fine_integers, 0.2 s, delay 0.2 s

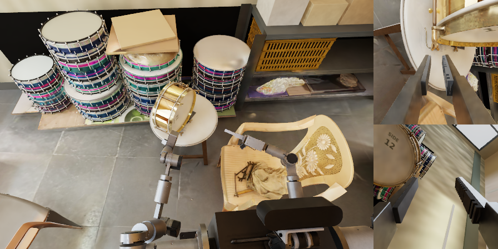R 517 -15 467, 54 84 0, -50 33 80, 43. L 628 254 237, 73 -16 -67, 58 -37 72, 14. Camera -46 230 1328, 58 -4 -81, -7 -100 1
51658,-1462,46679,-666,17880,14651,4311,62801,25407,23679,20722,12877,7793,1414

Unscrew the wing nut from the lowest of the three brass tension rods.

51651,-1454,46702,-664,17880,14660,4336,63158,25429,23392,20718,12845,7841,2162
